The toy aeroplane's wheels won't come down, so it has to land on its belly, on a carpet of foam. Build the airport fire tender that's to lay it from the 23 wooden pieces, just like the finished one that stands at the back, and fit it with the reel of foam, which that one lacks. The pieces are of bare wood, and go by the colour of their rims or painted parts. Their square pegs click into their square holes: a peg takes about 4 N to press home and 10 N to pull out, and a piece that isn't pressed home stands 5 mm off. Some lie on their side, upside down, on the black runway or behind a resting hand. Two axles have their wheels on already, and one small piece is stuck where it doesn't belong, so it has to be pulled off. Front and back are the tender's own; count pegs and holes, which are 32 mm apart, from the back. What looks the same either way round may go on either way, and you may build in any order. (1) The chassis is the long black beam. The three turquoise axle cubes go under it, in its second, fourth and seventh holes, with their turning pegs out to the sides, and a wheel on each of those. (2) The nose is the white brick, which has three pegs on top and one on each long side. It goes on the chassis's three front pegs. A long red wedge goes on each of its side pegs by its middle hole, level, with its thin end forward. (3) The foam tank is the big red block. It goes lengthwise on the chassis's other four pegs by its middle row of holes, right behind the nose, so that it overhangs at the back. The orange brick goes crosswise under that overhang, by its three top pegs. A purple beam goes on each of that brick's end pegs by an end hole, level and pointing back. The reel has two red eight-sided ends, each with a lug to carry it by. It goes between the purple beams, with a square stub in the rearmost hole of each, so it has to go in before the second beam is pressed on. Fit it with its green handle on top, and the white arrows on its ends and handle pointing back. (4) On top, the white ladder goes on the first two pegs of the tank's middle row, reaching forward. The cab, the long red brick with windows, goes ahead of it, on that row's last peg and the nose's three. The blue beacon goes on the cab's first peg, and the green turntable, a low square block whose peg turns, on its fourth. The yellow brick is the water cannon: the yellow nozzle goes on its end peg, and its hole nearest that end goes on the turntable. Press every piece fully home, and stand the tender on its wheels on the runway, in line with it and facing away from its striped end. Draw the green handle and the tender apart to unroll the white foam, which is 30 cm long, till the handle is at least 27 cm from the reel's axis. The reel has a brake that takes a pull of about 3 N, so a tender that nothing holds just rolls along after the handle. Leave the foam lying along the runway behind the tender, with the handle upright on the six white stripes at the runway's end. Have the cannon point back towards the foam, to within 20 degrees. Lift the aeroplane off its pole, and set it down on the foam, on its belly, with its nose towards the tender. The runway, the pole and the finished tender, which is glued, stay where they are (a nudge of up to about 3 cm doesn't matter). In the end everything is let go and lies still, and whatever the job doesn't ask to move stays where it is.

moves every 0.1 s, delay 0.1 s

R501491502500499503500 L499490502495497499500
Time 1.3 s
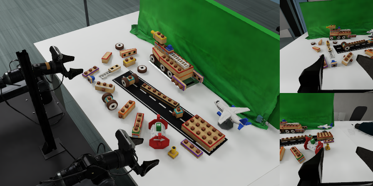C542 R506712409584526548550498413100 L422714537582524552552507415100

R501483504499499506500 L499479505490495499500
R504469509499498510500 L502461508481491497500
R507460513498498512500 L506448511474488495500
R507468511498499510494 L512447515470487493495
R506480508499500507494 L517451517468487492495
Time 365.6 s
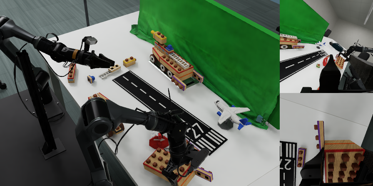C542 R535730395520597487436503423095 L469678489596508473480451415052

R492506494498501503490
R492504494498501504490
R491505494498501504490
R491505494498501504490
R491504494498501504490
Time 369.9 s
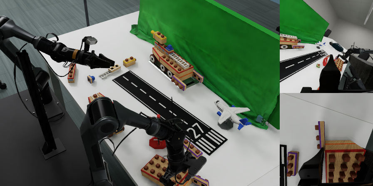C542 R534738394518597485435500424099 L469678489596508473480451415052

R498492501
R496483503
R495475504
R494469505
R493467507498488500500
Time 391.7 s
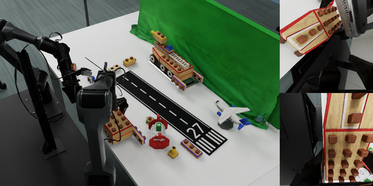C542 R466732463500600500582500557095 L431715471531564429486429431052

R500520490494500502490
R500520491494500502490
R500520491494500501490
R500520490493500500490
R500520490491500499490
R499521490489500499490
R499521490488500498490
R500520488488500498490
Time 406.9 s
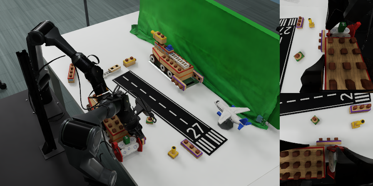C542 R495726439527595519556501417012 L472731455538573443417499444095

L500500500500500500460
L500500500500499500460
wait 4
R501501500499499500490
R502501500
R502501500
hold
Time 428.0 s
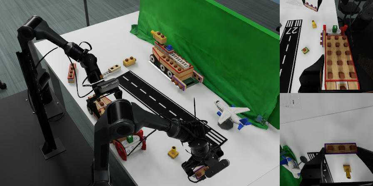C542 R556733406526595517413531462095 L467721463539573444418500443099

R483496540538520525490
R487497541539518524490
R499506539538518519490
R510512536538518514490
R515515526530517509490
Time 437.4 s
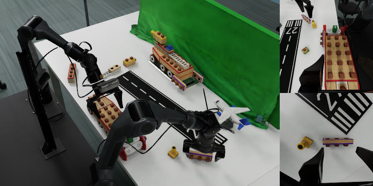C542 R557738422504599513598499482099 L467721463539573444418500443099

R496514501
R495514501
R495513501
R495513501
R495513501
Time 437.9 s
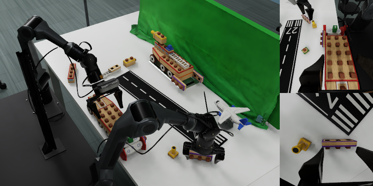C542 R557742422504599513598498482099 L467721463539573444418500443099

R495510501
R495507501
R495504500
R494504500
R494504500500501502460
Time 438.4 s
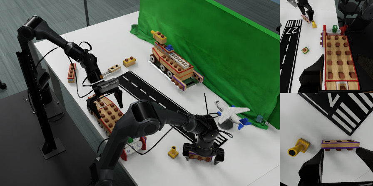C542 R557744422504599512598498482099 L467721463539573444418500443099

R494504501500501502460
R496503500501501502460
R497502500501501502460
R497502501500501501460
R497502501500500501460
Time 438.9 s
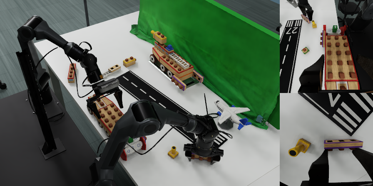C542 R557745422503599513598499482077 L467721463539573444418500443099

R497502500
R497502500
R497501500
R498501500
R498501500
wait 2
R499494500
R499488500
R500482500
R500477500
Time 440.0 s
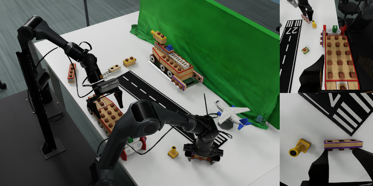C542 R556744422502599512598500482077 L467721463539573444418500443099

R503478500
R507480500501500496490
R510482500501500495490
R511484500501500495490
R511485500501500495490
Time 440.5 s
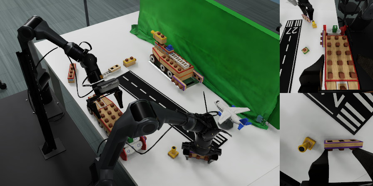C542 R554743422499599512598503482077 L467721463539573444418500443099

R511485501501500495490
R509487501501500496490
R505492500
R502496499
hold
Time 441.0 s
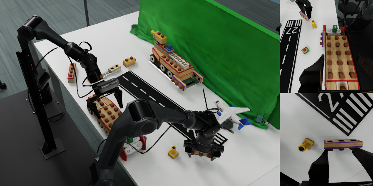C542 R556739423503599513598500482077 L467721463539573444418500443099

hold
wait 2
R494490496 L498490498501501501500
R487480494 L497481497502502502500
R472465489500501499490 L495482503506501505500
R459457485 L493487508510500508500
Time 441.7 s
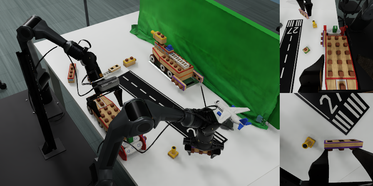C542 R554734422504599514598498482077 L467718463538575445418500443099

R446456491500503500490 L492505509511500508500
R438458499500504501490 L493520508511499507500
R434471518500507502490 L496517504507500504500
R432481533500509503490 L498512501503500502500
R430491538500512504490 L500508499
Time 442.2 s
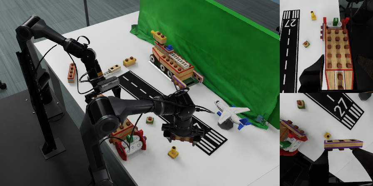C542 R530713425508599515597496476077 L464720467531584455418500443099

R429496536500514504490 L501506498
R426499528501515504490 L501505498
R425499522502515504490 L501504498
R425501512503515504490 L501504498
R427502505503516503490 L500503498
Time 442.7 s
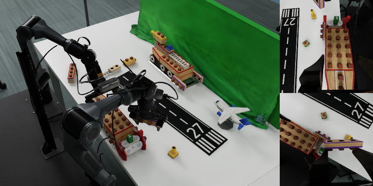C542 R499709438507598517591501459077 L464721467531584456418500443099

R432505496503516504490
R436506490504516504490
R442508483505516505490
R446509479505516506490
R451513473505517509490
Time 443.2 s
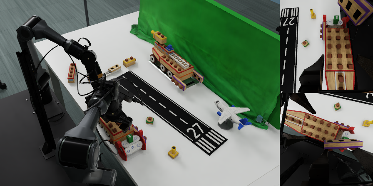C542 R471710434505597523581509442077 L464721467531584456418500443099

R456516468505517510490
R464525469503518510490
R470532472501518509490
R487548489495516501490
R500560504489513494490
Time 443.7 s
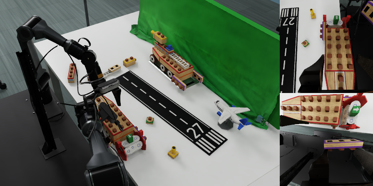C542 R456717422499596527565521426077 L464721466531584456418500443099

R515560512486507491490
R523556513485503491490
R523536511490501495490
R518520509494499498490
R511510504497499499490
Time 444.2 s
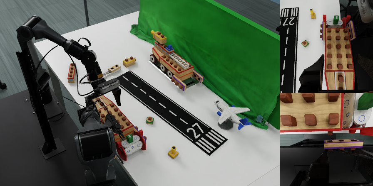C542 R462736426510599510556502417077 L464721466531584456418500443099

R504507501
R501506500
R500505500
R500505499
R500505499
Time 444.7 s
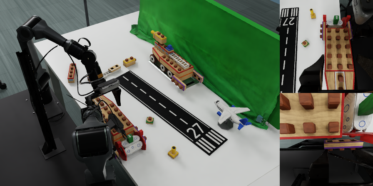C542 R464737427511599509556502417077 L464721466531584456418500443099

R500504499
R501503499
R501503498
R500502498
hold
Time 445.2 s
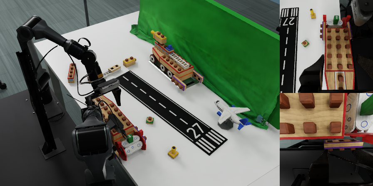C542 R464738427511599508557501418077 L464721466531584456418500443099

hold
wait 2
L501502499
L503504498
L503506497
L503504498
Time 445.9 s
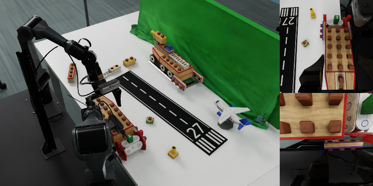C542 R464738427511599508557500418077 L464722466531584456418499442099

L501502499
hold
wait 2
L503505496500502500500
L505510494
L505509494
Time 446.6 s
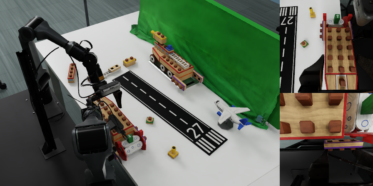C542 R464738427511599508557500418077 L465725465530584455418499443099

L505507494
L505506495
L505506495
L504504497
L503504497
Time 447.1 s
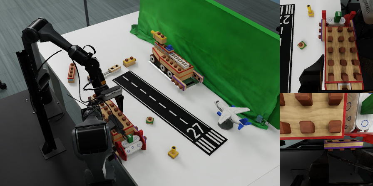C542 R464738427511599508557500418077 L466728463530584455418499443099

L503505497
L504506496
L503506496
L502504498
hold
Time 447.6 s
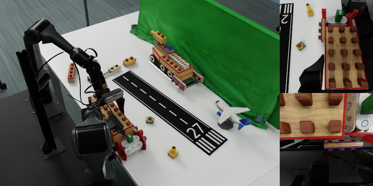C542 R464738427511599508557500418077 L468731462530584455418499443099

L501500500500499500460
L500500500500499500460
L500500500500499500460
L500500500500500500460
L500499500500500500460
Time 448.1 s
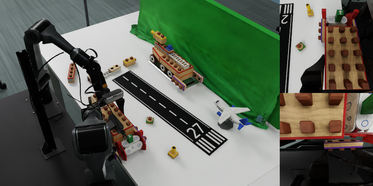C542 R464738427511599508557500418077 L468731462530584455418499443095

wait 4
R499499499
R497499498
R499499500
R502499502500501501490
R503499503
R502499504
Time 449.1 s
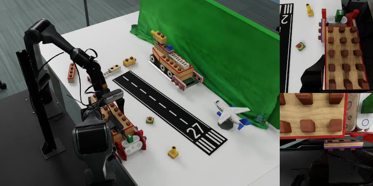C542 R464738427511599508557500418077 L468731462530584455418499443095

R500499503
R499499503
R499499503
R499499503
R499499503
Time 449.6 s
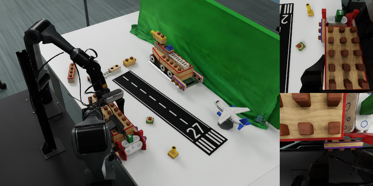C542 R464739427511599507557500418077 L468731462530584455418499443095

R499498502
R500499502
hold
hold
hold
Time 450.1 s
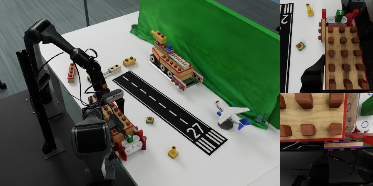C542 R464738427510599507556500417077 L468731462530584455418499443095

hold
R501500500
R502500501
R502500502
R502500502
R502500502
R502500502
R501500502
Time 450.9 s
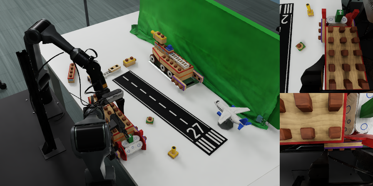C542 R465738428510599507556500417077 L468731462530584455418499443095

hold
hold
hold
R503500503 L499501499
R505499505 L497501498
R506499506502500500490 L494502496500502501490
